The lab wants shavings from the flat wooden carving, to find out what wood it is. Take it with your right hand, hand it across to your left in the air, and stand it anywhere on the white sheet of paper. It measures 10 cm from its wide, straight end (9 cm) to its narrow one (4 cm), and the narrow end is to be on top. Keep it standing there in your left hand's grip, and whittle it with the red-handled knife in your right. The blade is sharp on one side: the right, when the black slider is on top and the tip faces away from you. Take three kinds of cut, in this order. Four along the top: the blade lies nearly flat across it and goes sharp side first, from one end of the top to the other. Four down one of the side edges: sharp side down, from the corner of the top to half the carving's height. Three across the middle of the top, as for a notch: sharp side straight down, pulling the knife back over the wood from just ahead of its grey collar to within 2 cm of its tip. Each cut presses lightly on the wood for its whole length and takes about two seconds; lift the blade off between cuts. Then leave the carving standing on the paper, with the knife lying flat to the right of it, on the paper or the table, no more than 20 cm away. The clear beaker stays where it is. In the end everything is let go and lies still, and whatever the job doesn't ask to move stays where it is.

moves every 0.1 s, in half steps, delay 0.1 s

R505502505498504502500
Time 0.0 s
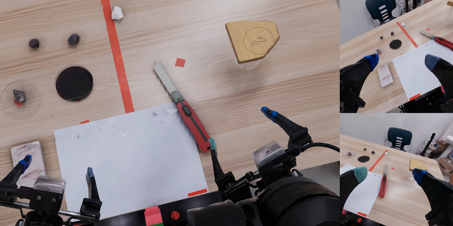C575 R525674293454519587587489548094e559631205 L452683279508540591596522482094e450638182

R508504508495506503500
R520506521489514504500 L502502498
R527508533485520505500
R535508543482524508500
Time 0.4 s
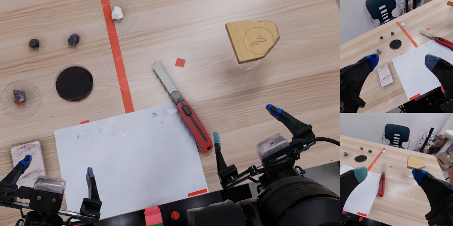C575 R528676296460524588590493543094e559633206 L452683279508540591596522482094e450638182

R542510549479528510500
R546510551477530509500
R544508551479530510500
R542506551481530510500
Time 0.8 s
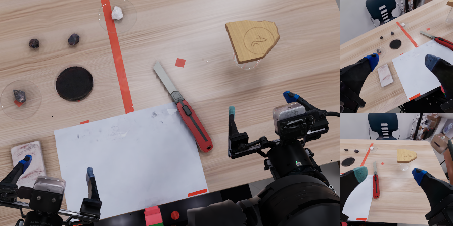C575 R537678306476537590597505524094e558638209 L452683279508540591596522482094e450638182

R540506550479530510500
R537504552479528512500
R534502551481528512500
R532504550481528512500e493548558
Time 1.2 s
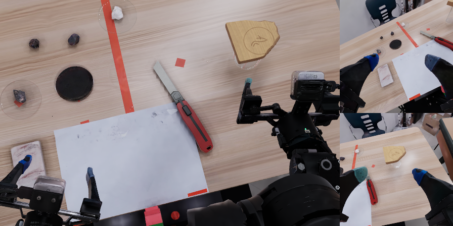C575 R546680315492550586599514501094e557647217 L452683279508540591596522482094e450638182

R530508548480528514500
R528508547480528514500
R525510545478528516500
R517510543478528516500
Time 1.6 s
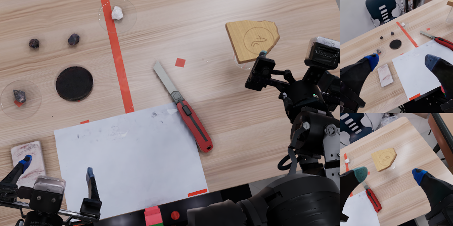C575 R552682324504562578595522478094e557655230 L452683279508540591596522482094e450638182

R513510542478526516500
R510510539480526518500
R510512539480526518500e472518578
R502514535478524517500e464516578
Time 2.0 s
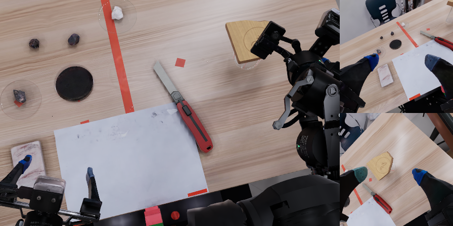C575 R556684332510574566586528456094e556659245 L452683279508540591596522482094e450638182

R494514534477526521500
R493514529477526519500
R490516526477524519500e458500568
R488516524479524522500e437500568
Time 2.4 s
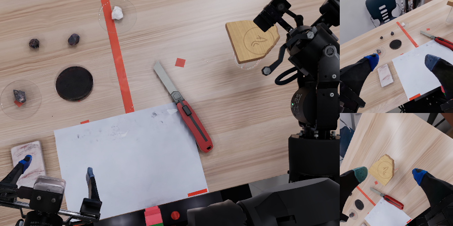C575 R556686338510585551572529437094e551660260 L452683279508540591596522482094e450638182

R476518523478524526500
R473520519478524524500
R472518516478524524500
R466524513478522526500
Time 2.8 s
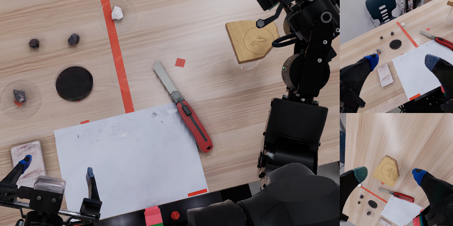C575 R554689342505593536555528421094e540658272 L452683279508540591596522482094e450638182

R476512507486512517500
R472514504483512519500e413456556
R469516501479518522500e414444562
R437518508480520534500
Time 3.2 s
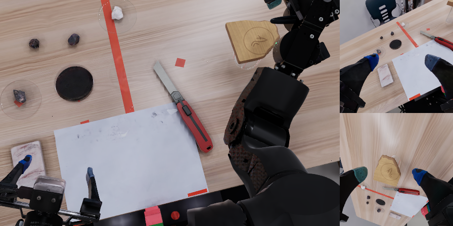C575 R553693343500597524540522411094e529653282 L452683279508540591596522482094e450638182

R454518504480518526500
R469518499481516520500
R480512499487510513500
R485508501492504508500
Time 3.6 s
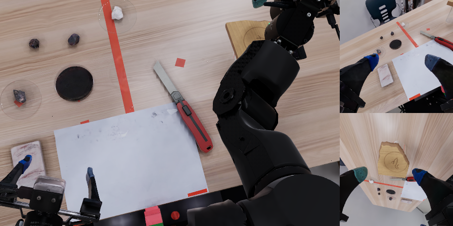C575 R544696343484598513525516405094e525646289 L452683279508540591596522482094e450638182

R491504502497502505500
R496502501
hold
hold
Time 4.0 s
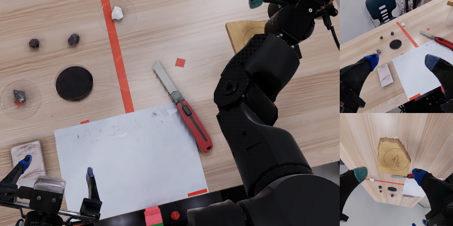C575 R543697343481598511523515404094e525644291 L452683279508540591596522482094e450638182

hold
R500504500
R500508500
R498516500
R498522500e492486508
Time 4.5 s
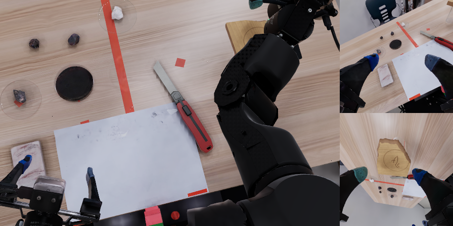C575 R543698344481598511523515404094e525643291 L452683279508540591596522482094e450638182

R494526499e490484510
R483524502
R475522501
R480518498
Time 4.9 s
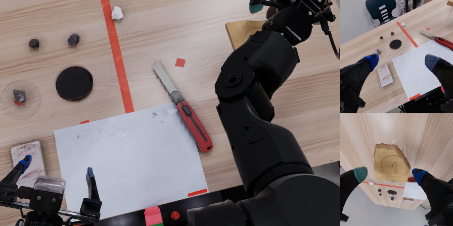C575 R544702344482598511522515404094e524642292 L452683279508540591596522482094e450638182

R478514497e483492502
R477514495e481492502
R474510498
R480506499
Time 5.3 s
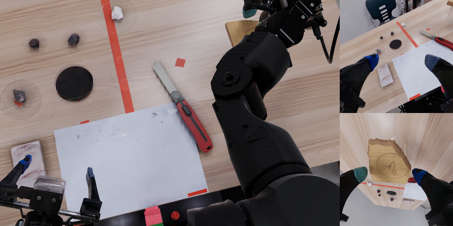C575 R540705342482598510522514404094e522641292 L452683279508540591596522482094e450638182

R488506499
R490504500
R492502500500498500460
R492502498500498500460
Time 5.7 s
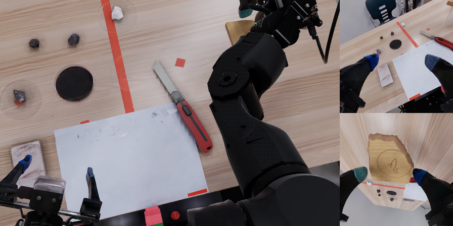C575 R539706343482598510523515404092e521641292 L452683279508540591596522482094e450638182

R494502499500498500460
R492502498500498500460
R494502499500498500460
R494502501
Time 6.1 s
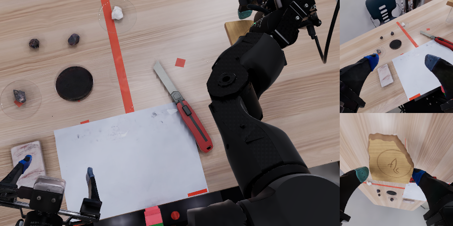C575 R538706343482598511523515404089e521641292 L452683279508540591596522482094e450638182

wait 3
R500498500
hold
R500488500
R500480500
R506472501
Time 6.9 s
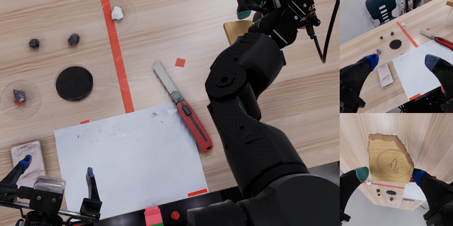C575 R538705342482598510523514404089e520641292 L452683279508540591596522482094e450638182

R509468504
R507472506
R503478505
R502488502e494486507
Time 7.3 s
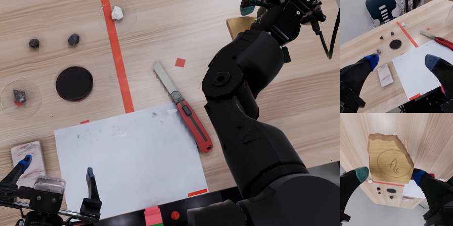C575 R539701342482598510523514404089e519640292 L452683279508540591596522482094e450638182

R502492502e494488507
R498496502
R502498500
hold
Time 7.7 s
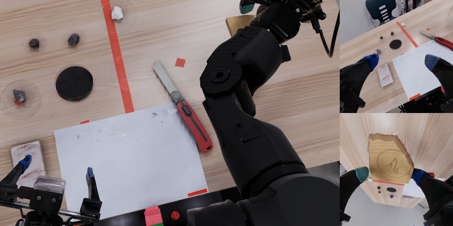C575 R539699343481598510524514404089e518639293 L452683279508540591596522482094e450638182

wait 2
R502498500502498498490
R502496500505494497490
R504496501512488494490
R504496501518484492490
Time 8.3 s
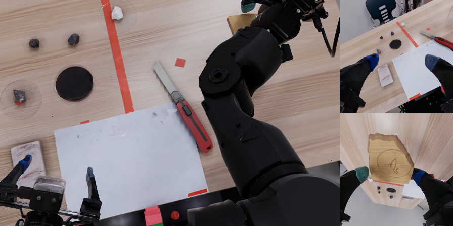C575 R539698343482598513527517405089e517639292 L452683279508540591596522482094e450638182

R504496499523480489490
R507496497526476485490
R507496495528476486490
R511498488526474483490
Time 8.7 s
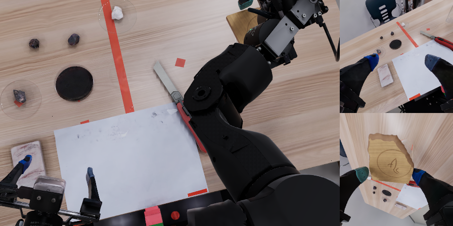C575 R540697345487595528542531415089e514644287 L452683279508540591596522482094e450638182

R506498485524472485490
R499498485526474485490
R495498485525474487490e517546434
R497500479526472485490
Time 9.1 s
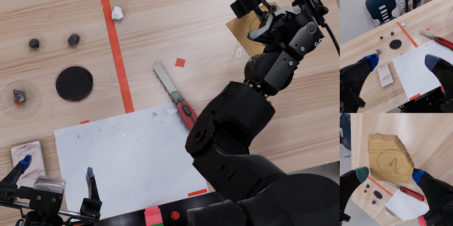C575 R540695343488589544560542432089e516655275 L452683279508540591596522482094e450638182

R497498479526472485490
R495498478525474487490
R483500476525472489490
R481500473527474490490e525522426
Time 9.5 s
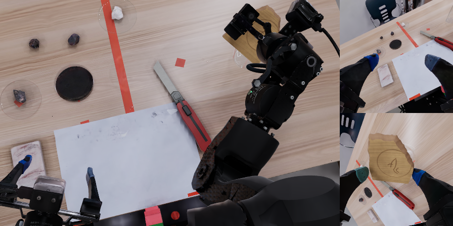C575 R538694339486580558575547454089e519661263 L452683279508541591596522482094e450638182

R478500470527472490490e528518422
R481502467525470487490
R479500466525472489490 L504500501500502500493
R473500465525472491490 L508500502498504500493
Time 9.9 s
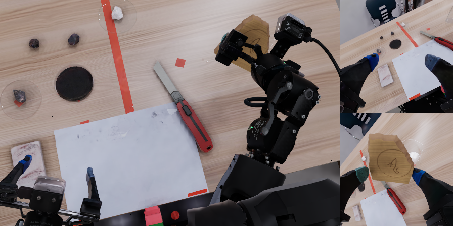C575 R534694334478569569586548479089e523664249 L452683279508541591596522482093e450638182

R465502463526472494490e543498428 L518498504497508497489
R461502462526470494490e556496427 L529494509495512495492
R463506457523468491490 L536490512493514494489
R458502460524470495490 L540488513493516494492
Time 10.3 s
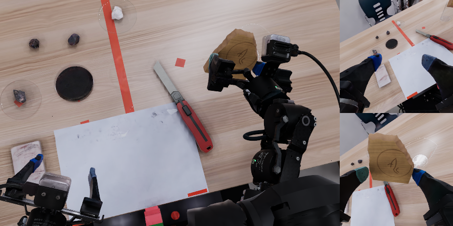C575 R527694328467557575590544506089e529663236 L455683279514545588595520475080e449639183

R458500460524470495490e546484453 L542488514495518493489
R456504459524470495490e557482458 L540490515495518493492
R453506454524466495490 L540490515493518494489
R449508454521466497490 L542488516493518494492
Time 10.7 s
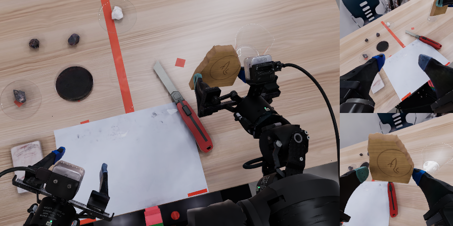C575 R518692321453543577587537533089e537661228 L463682281527549583592513463066e447643186

R451506454521468499490 L542486514495516493489
R451504456523470499490e554484488 L540488513495516493492
R449504454522468501490e564484496 L540488513494518492489
R448506451521466499490 L540488515495518493492
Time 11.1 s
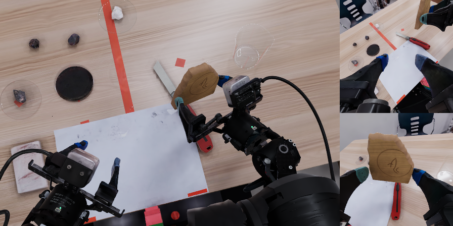C575 R508692313437531571578527557089e543658225 L471681283538552576587507451053e445648190

R447506453520468501490 L540488515495518495489
R451502456522468501490e543492520 L542488514493518494492
R456504459518470500490e547492527 L538488515495514493500
R463504465516474500490 L534488514497512493500e479522536
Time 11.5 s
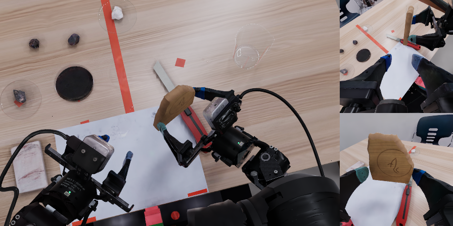C575 R498693304422521559563516576089e551657227 L479680285549555568581500441040e444653196

R472500477512482503490 L524492510497510495500e475514529
R484500488508490502490e524496522 L513498505498506500500
R493500494504494501490e523496517 L505500503
R497500495
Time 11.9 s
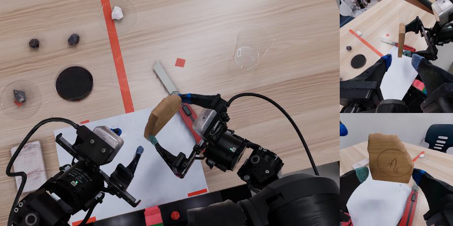C575 R493693300416516552554510584089e556656230 L483678287555554564577497436040e442656201

hold
hold
L505506505500500500495
L512508511500500500495
L523516524500500498493
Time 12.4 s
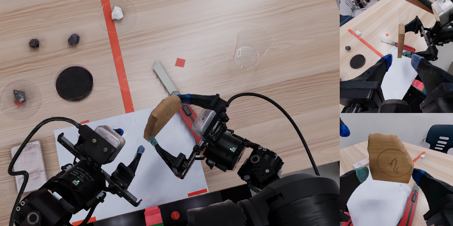C575 R493693300416516551553509584089e557656231 L484679287555554563577497436037e442657202

L531522534500500498495
L535530537500500500493e515522540
L537530537502500498495e515520540
L530526529
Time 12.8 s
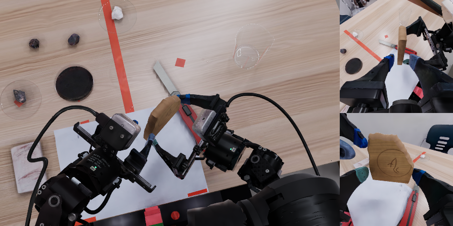C575 R493693300415516551553509584089e557656231 L490684293555554563577497436029e446660208

L523520524
L513512515
L508508510
L505504505500500500472
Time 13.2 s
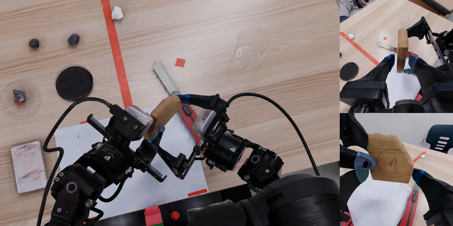C575 R493693300415516551553510584089e557656231 L493688297555554563577497436028e448663212

L503500503500500500472
L502498500500500500485
L502496500500500498485
L504496501500500498485
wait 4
R500500500500500500514
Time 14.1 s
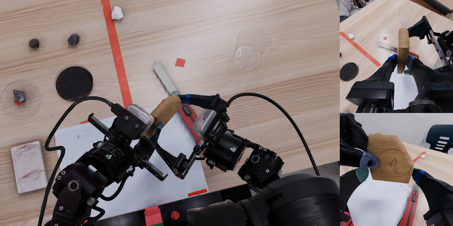C575 R493693300415516551553510584089e557656231 L494688297555554563577498436016e448663213

R500500500500502498505
hold
hold
hold
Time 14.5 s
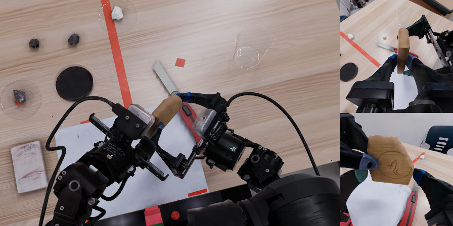C575 R493692300416515551553509584092e557656231 L494688297555554563577497436016e448663213

hold
R507500495
R514498491
R529500482498500500496
R542500477497502497500e544470496
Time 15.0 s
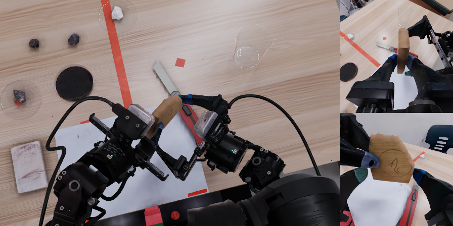C575 R494692299416516552553509584092e558655230 L494688297555554563577497436016e448663213

R545512482492508490491e543468493 L488504499
R538522484489510485493 L480510499
R528536492484516482490 L456524494502500500490
R526544502481520477493 L439534488
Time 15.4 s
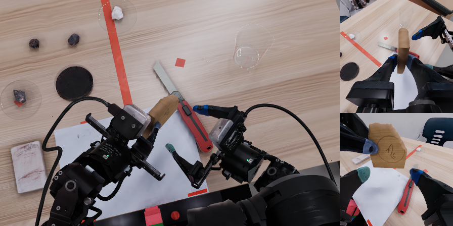C575 R502696296421525555559510580082e563650228 L492689298556553564577497436016e446662212

R521544507481522477491 L415548485499500504490
R519542506481522477494 L409552483502502502490e431474488
R520542504481522477491 L404556482e430470494
R519542506483522478493 L404556480500500502490
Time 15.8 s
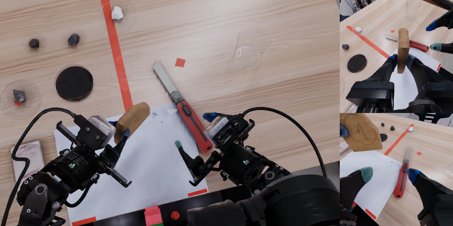C575 R507705297436546561572508569071e561651225 L476697295556551565576499435016e436658210

R519544506483522478490 L407550485502500500490
R519544506481522477493 L407552485
R515538507484520480500 L423550489500500502490e456480521
R513532507486516482500 L438546492e463484526
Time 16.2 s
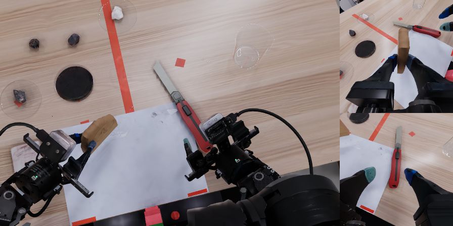C575 R512715298456564563583504555060e556653224 L459706293557549566576500435016e427654211

R507524504491510488500 L467542490
R505516503494508492500 L485538494
R502510500497504497500 L497530497
L502526498
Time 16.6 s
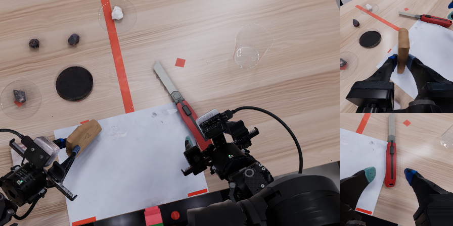C575 R514719299465571562587500549060e553655224 L452713292556550566576501435016e423653215

L504518499e492500517
L502512498e489496514
L501508496
L499506496
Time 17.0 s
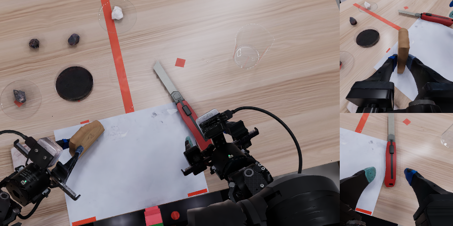C575 R514719299466571561587500549060e553655224 L453716292557549566576500435016e423654217

L499506496
L497506495
L499506496
L499506496
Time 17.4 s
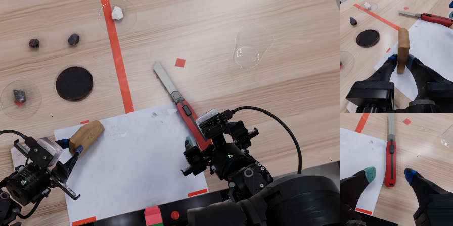C575 R514719299466571561587500549060e553655224 L453716292557549566576500435016e423654218

L499504496
L499504496
L498504498
hold
L498502498
L498504498
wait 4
R497504503500500500493
R494508507500500500493
R488516516500500500492 L498504500
R484524523500500500495 L498504500
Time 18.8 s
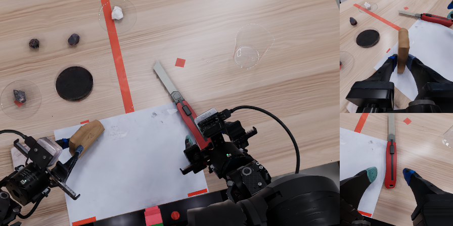C575 R513721300466571561587500549053e552656226 L453716292557548566576500435016e423654218

R482526527500500500494 L500506498
R482528527 L500506498
R486524524 L500506498e490494508
R490520518 L500506498e488494509
